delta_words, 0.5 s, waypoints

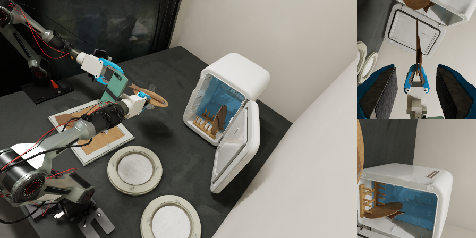R 25 606 684, 39 42 82, 20 -91 37, 2. L -117 636 825, 90 1 -44, 19 -90 38, 50. Camera 863, 19 69 70, 96 -27 0

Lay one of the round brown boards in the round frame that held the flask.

R right 4 up 3 cw 1 tipright 1 close 2 L tipaway 0 open 1
